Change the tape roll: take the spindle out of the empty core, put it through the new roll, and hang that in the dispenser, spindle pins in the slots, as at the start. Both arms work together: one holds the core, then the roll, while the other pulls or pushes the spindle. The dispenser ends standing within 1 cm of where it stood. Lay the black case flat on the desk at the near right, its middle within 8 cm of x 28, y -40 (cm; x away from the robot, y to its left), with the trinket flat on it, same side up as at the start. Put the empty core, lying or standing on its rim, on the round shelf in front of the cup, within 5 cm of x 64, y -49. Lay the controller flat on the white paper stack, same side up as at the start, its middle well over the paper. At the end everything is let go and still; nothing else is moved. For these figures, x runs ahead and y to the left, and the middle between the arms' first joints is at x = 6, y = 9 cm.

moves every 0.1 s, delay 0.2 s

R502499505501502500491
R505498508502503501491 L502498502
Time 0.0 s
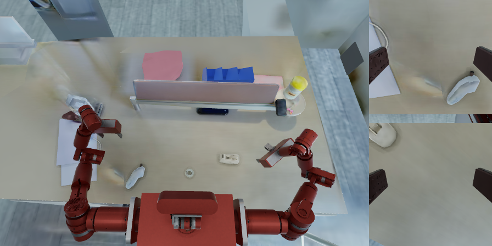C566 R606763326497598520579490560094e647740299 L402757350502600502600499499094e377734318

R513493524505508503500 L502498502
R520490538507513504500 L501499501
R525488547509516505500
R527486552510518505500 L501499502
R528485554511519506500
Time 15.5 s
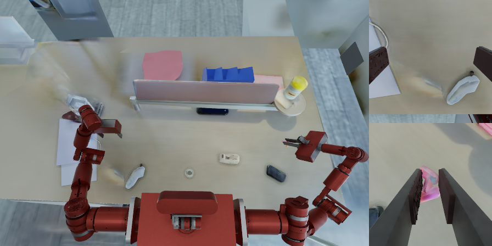C566 R638768343450576541563500577017e658751264 L402757350502600502600498499094e377734318

R486531441499489501500
R489529450499491501500
R491527458499493500500
R495522474499496500500
R499519487
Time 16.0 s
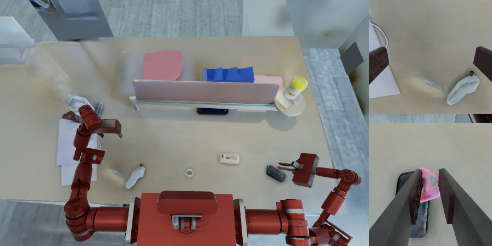C566 R630785313442576529545500589017e653757238 L402757350502600502600498499094e377734318

R501516493
R500514495
R500508498
R500504499
hold
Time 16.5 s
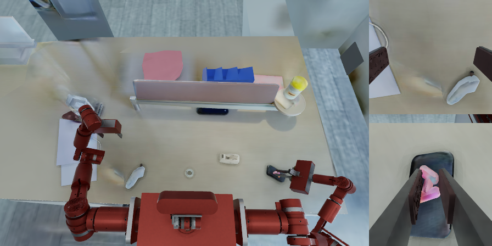C566 R630792309442576528544501590017e650758231 L402757350502600502600498499094e377734318

hold
hold
hold
R500500500500500500526
R500500500500500500526
R500500500500500500511
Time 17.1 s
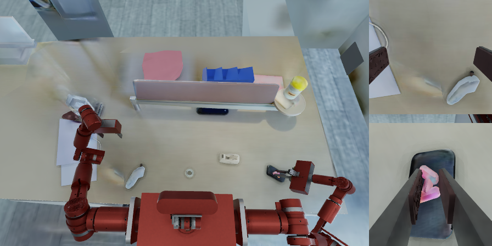C566 R630793309442576528544501590024e649759231 L402757350502600502600498499094e377734318

hold
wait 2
R500493500
R499486501
R495479502500498499500
R492473502499498498500
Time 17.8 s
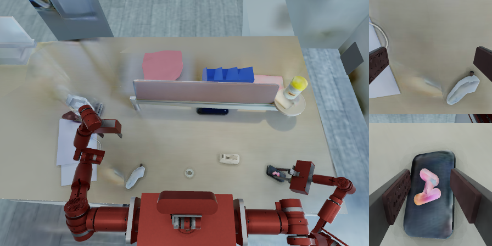C566 R630791308442576528544502590042e650758233 L402757350502600502600498499094e377734318

R476479509498495493500
R460487517498492489500
R451489521498491487500
R445490523497490486500
R445490525497490486500
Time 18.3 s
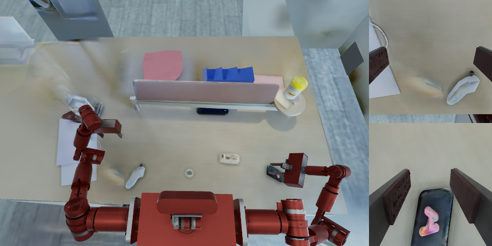C566 R616781313449584520536500593042e652757247 L402757350502600502600498499094e377734318

R445489526498490487500
R445489525498489487500
R445489524497489487500
R455495519498492489500
R464500514499494492500
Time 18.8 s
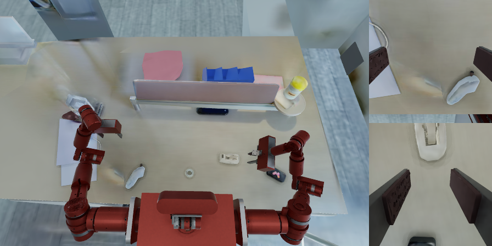C566 R586776326470595505518500598042e638756290 L402757350502600502600498499094e377734318

R479507507499497496500e488494513
R490512502e502500499
R498508500
R500504500
hold
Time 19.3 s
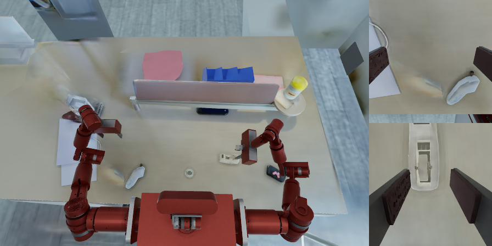C566 R573778331480598502510500599042e626752304 L402757350502600502600498499094e377734318

hold
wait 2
R501503497500499500495
R502506495501499500495
R502508494500500500491
R501509494500500500492
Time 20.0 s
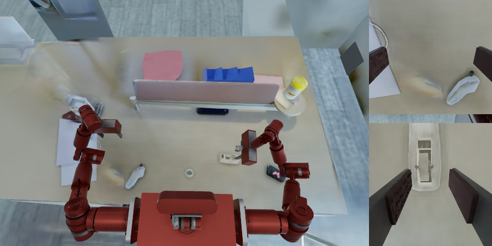C566 R574780330480598502510500599039e626753302 L402757350502600502600498499094e377734318

R500508497
R500507499
R500507500
R501507500
R501506500
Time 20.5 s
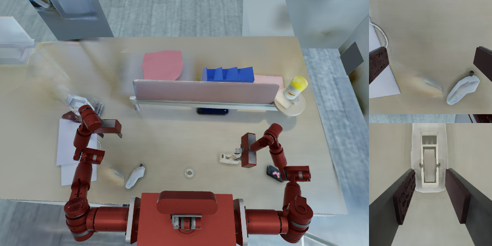C566 R574784329479598502510500599032e628755299 L402757350502600502600498499094e377734318

R500505500
R500503500499500500495
R500501500499500500495
R500500500500500500490
R500500500500500500490
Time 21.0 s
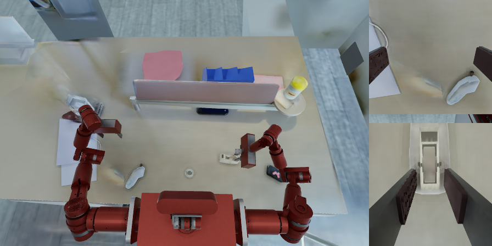C566 R574787329479598502510500600029e628756298 L402757350502600502600498499094e377734318

R500500500500500500490
R500500500500500500490
R500500500500500500492
R500500500500500500494
R500500500500500500495
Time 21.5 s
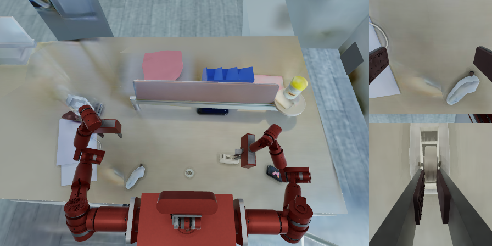C566 R574787329479598502510500599012e628756298 L402757350502600502600498499094e377734318

R500500500500500500495
R500500500500500500495
R500500500500500500505
hold
hold
hold
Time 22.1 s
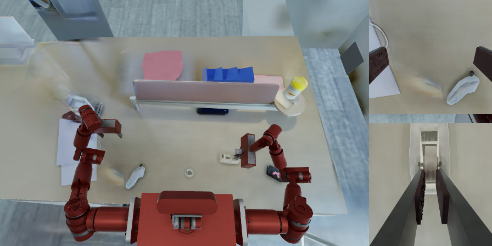C566 R574787329479598502510500599011e628756298 L402757350502600502600498499094e377734318

R499497500 L505502502501502499460
R498494500 L510503504503503498460
R498492500 L524507513509508494460e489503493
R499490500 L537512521513512490460e488509490
R500487500 L544515525515515489468
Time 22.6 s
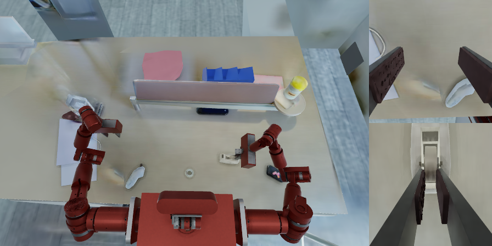C566 R574786329480598501510501599011e628755299 L406758352505600507600495495052e377735317

R500485500 L550516529518517487486
R498485501500501501500 L553517529518517486500
R497485502500503501500 L553517527518516487500
R490488505500510500500 L552515525518516487500
R483491509500515499500 L551515522518517486500
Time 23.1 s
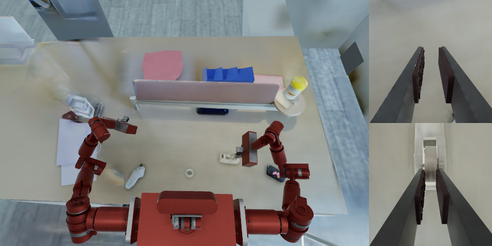C566 R573778329479598501512501599011e625753303 L433766367534588532589480460015e377747308

R477493512501519499500 L552513513518517485500
R473494512500522500500 L554510506518517485500
R471494512500522500500 L556508497518518486500
R471494513500522500500 L557506490518518486500
R472494513500522500500e472492510 L556503483518518485500
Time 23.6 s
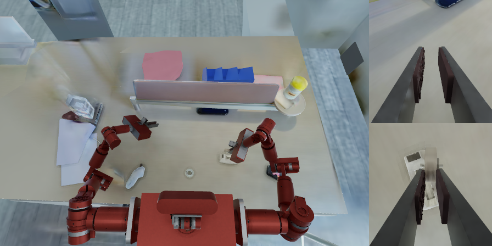C566 R562774335482598509545501589011e613750309 L462772375568560541563480425014e383763295

R472494513501523500500 L555501478518518485500
R471493513501523500500 L555499475519517485500
R471493513500522500500 L556498473519518485500
R471494514500522500500 L554497473518518485500
R471494513501523500500 L552495475517517485500
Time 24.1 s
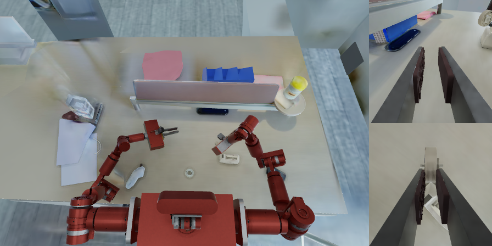C566 R547770342488598516580500560011e596746314 L493773364593523527528501404014e391771285

R472493512501523500500 L543494483511512490500
R472493512500522500500 L533497490506507494500
R475494511500519500500 L523498496504503497500
R479495509500516500500e471490496 L516501500
R487497506500510500500e480495496 L509500501
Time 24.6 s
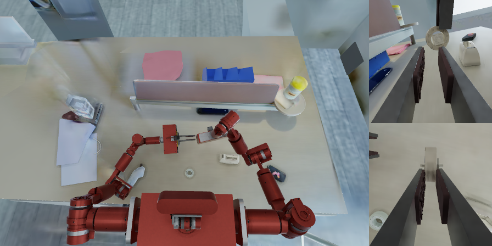C566 R532767349496598520598500521011e579740316 L516772353600501507507521402014e407771288

R493498502500505500500 L504500500
R497499501
Le496498504
Le496498504
hold
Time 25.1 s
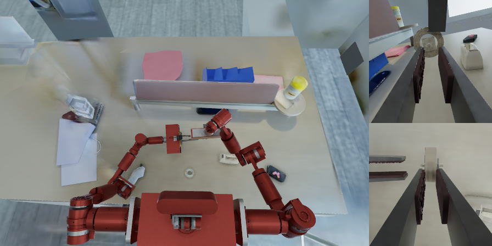C566 R528766352499598521600499507011e571737315 L520771354600500507507521402014e410771289

hold
hold
hold
L502500501
L503500501
L506499503
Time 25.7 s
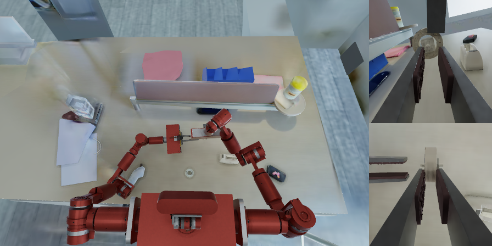C566 R528766352499598521600499507011e571737315 L520772354600500507507521402014e410770290

L510499504
L510498504
L508499503e500495508
L506500501e497496508
L505500501
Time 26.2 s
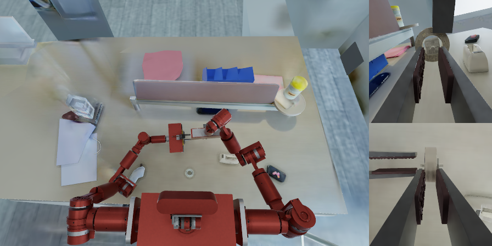C566 R528766352499598521600499507011e571737315 L524771355600500507507521402014e412769292

L503500500
L501500500
L501500500500500500495
L500500500500500500495
L500500501500500500495
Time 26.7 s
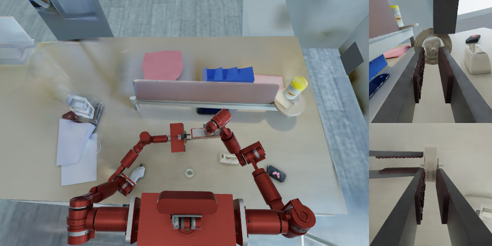C566 R528766352499598521600499507011e571737315 L525771356600500507507521402013e412768293

L500500500500500500495
L500500500500500500495
hold
hold
hold
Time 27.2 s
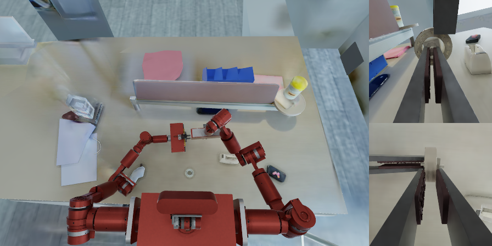C566 R528766352499598521600499507011e571737315 L526771356600500507507521402003e411768293

L500500500500500500505
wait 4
L497500500
L494500499499500500500
L491500499
L488501499
L486501498
L486500498
L491500499
L496500500
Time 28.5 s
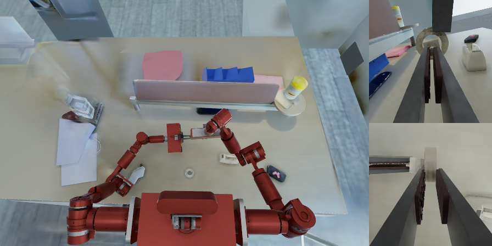C566 R527766352499598521600500507011e571737315 L520771355600500507507521402003e408769293

hold
hold
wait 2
R506500501501501500500
R511500502502501500500
R526496510507502500500
